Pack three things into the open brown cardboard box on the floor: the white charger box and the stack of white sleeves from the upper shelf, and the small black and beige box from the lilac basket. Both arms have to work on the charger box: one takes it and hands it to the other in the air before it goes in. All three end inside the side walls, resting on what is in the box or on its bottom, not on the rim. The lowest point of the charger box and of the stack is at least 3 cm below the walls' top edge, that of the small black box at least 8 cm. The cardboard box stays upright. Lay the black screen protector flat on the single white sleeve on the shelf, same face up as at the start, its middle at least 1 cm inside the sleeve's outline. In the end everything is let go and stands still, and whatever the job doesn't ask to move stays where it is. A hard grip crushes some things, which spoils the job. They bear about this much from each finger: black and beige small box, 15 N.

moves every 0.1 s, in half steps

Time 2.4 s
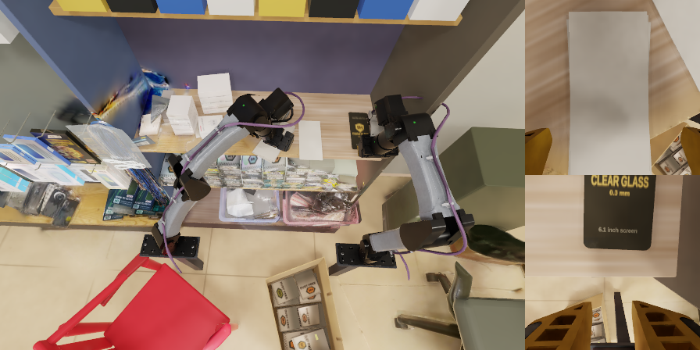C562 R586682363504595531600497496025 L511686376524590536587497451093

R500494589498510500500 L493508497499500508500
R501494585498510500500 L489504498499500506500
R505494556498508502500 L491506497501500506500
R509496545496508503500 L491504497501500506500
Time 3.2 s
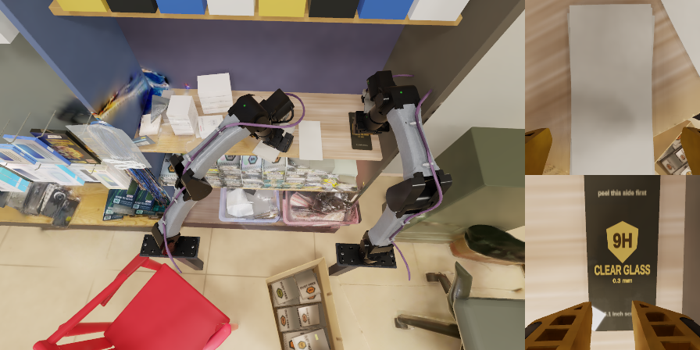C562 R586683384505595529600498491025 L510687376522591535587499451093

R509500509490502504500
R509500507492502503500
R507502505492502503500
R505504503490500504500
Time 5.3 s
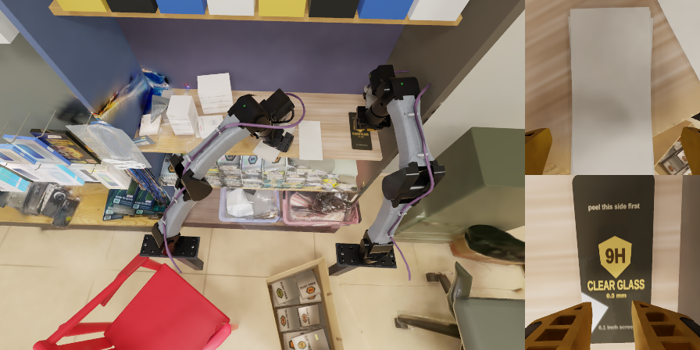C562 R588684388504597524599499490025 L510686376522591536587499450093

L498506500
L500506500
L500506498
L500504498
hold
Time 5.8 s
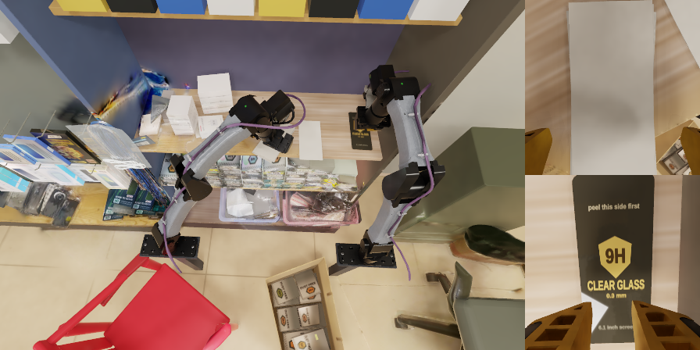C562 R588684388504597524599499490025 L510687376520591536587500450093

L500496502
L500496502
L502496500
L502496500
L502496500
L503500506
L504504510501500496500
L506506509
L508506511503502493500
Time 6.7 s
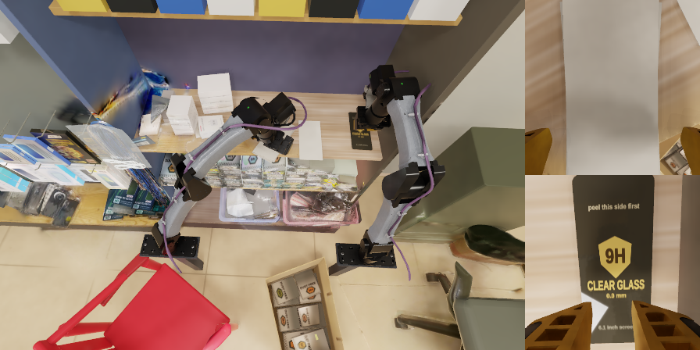C562 R588684388504597524599499490025 L510691376519592534587501450093

L510490513508502489500
L508484513508502489500
L509478517510502486500
L509480519510502486500
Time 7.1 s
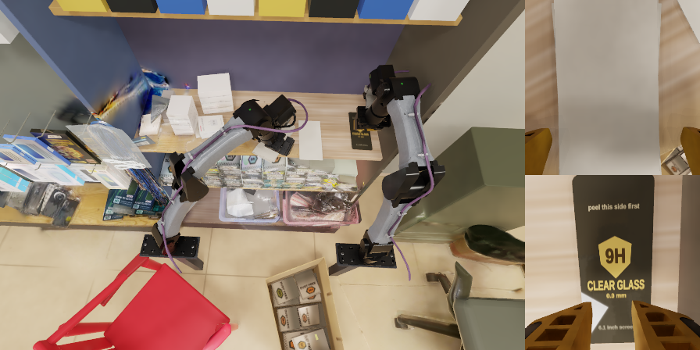C562 R588684388504597524599499490025 L511693377520591535586500450093

L505484517508502489500
L504486515505500491500
L504488512503500493500
L503490508
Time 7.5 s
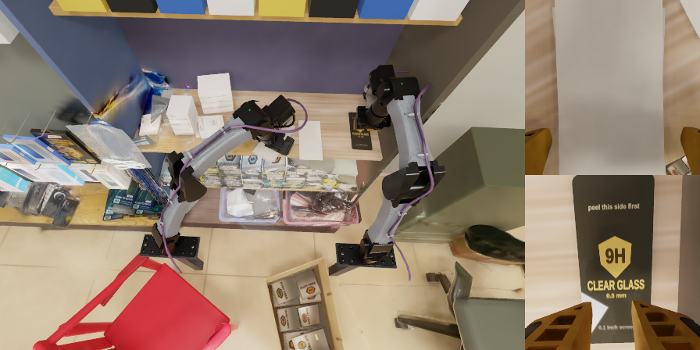C562 R588684388504597524599499490025 L512694378521591536586500450093

L503496506500500498500
L503502506498500498500
L503504506496500501500
L503510506
L501516506
L498530502494500503500
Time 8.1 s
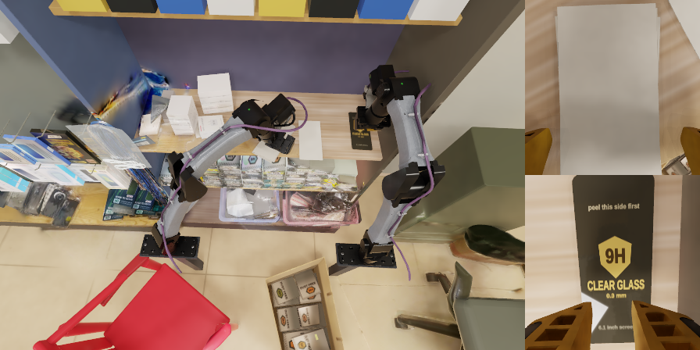C562 R588684388504597524599499490025 L512693379522590537586500450093

L498534502494500503500
L501532504
L501522504
L499528504
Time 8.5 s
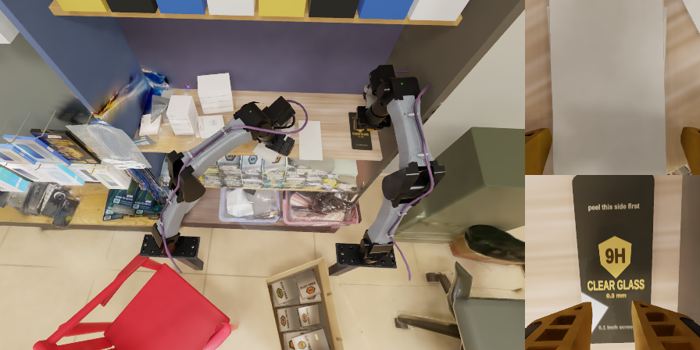C562 R588684388504597524599499490025 L512695379522590537586499450093

L500500500500500500500
hold
hold
hold
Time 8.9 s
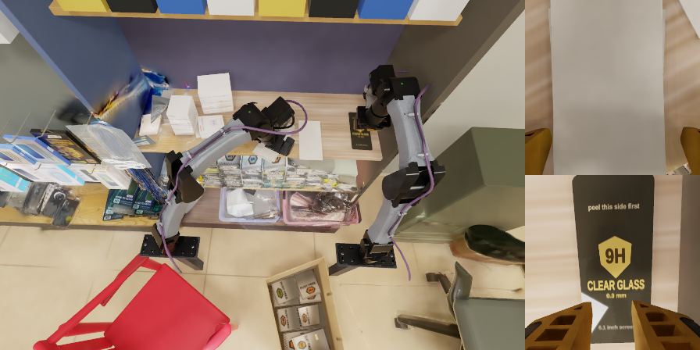C562 R588684388504597524599499490025 L512695379523590537586499450093

hold
L500508500
L500514500498500502495
L498516500498500502495
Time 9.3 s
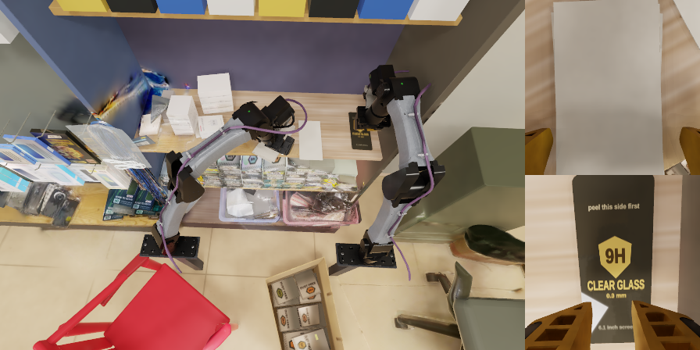C562 R588684388504597524599499490025 L512694379523590538586499450090

L498512500498500502490
L498512500498500502490
L500510500498500502490
L500510500498500502490
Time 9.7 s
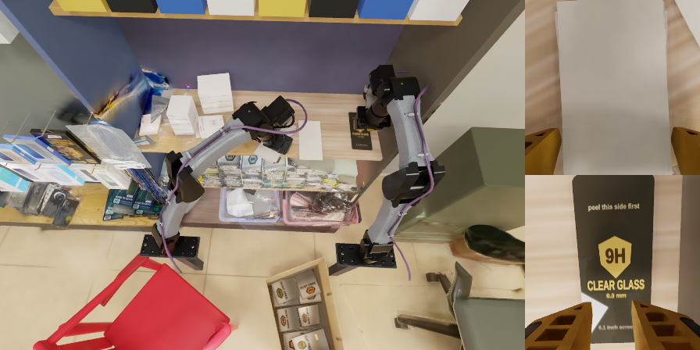C562 R588684388504597524599499490025 L512694379523590538586499450078

L500510500498500502490
L500510500498500502490
L500510500498500500495
L500510500498500500495
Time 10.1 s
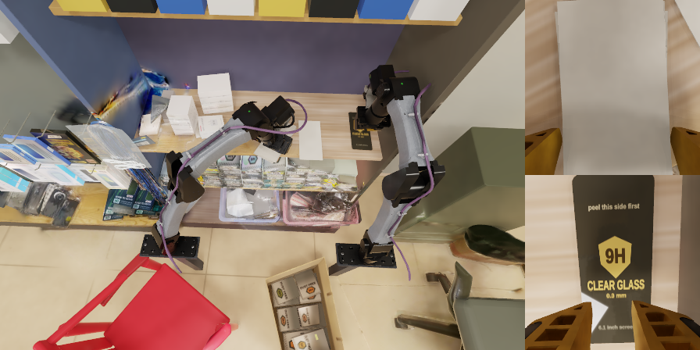C562 R588684388504597524599499490025 L512694379523590538586499450078

L497490494498500500495
L496470488498500502505
L488464465
L479460443
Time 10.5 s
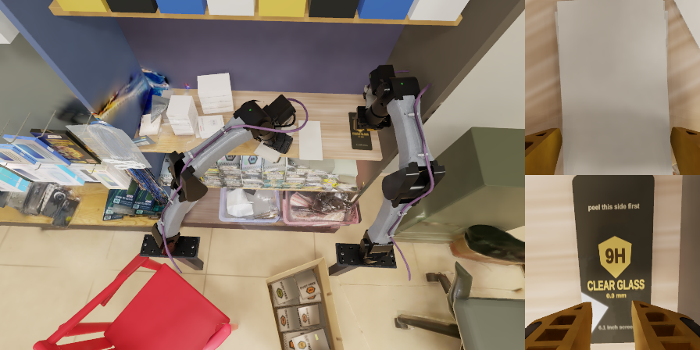C562 R588684388504597524599499490025 L512694379522590537586500450078

L468456426
L466448410
L473448431503498493500
L473446446505496491500
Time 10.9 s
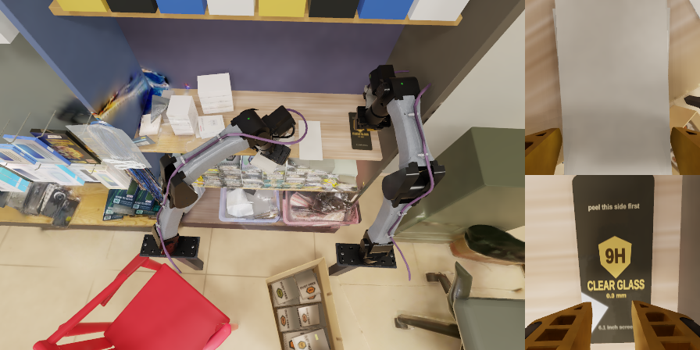C562 R588684388504597524599499490025 L509694367519592533585501447078

L475444457507494491500
L475442459509494491500
L480442463510494488500
L480442465510494488500
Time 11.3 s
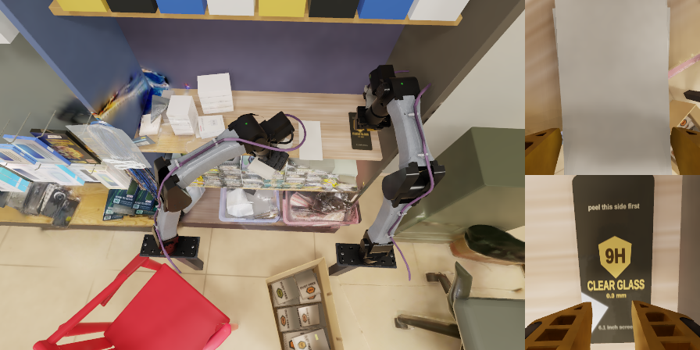C562 R588684388504597524599499490025 L507693361518593533585502447078

L480440473510492488500
L482440478510492488500
L482444478508494489500
L478446477509494491500
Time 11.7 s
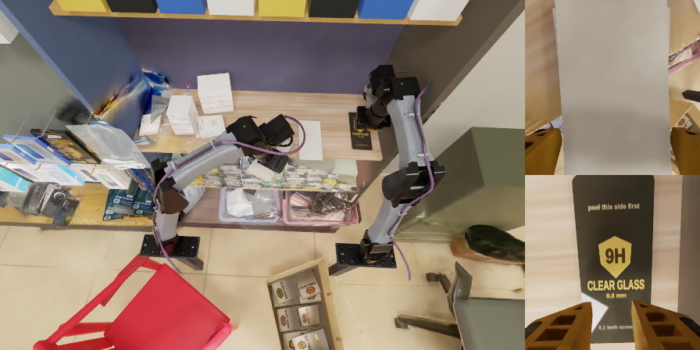C562 R588684388504597524599499490025 L507691359519592533585502448078

L478446475509494491500
L478446477509494491500
L481448483508494489500
L482452489508494489500
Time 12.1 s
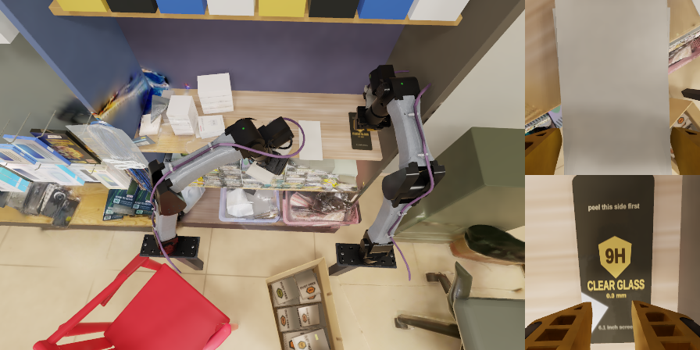C562 R588684388504597524599499490025 L506691357518592533586502448078

L483454493509496491500
L485452494508496489500
L487450494508496489500
L487454494509496491500
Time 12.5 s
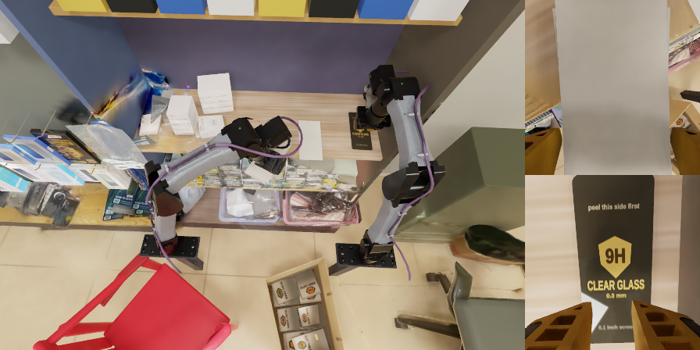C562 R588684388504597524599499490025 L505687356520591535586501449078

L491468497507496493500
L498486498
L500500502
L502504502
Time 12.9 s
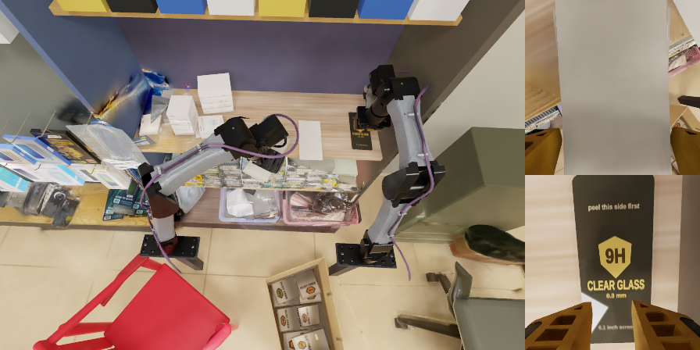C562 R588684388504597524599499490025 L504684356522590538587500450078

L502504502
L502504502
L502504502
L502504502
L502504502
L502504502
L502504502
L502504502
L502504502
L502504502
L502504502
L502504502
L502504502
L502504502
L502504500
R500516500496500501500 L510506474500512500500
R502532502494498501500 L520508448502522500500
R502544500492498499500 L529508425504532497500
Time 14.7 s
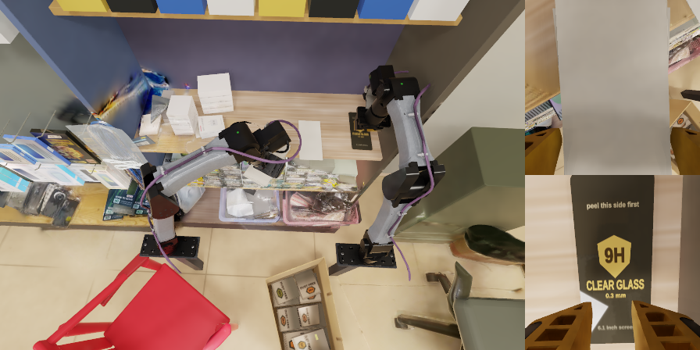C562 R589685388504597522599499489025 L505689352520591535584502447078

R502554502490498500500 L533494414507540491500
R499542508 L532488418508540485500
R498532512 L533492424506538485500
R498528512 L538508431504538485500
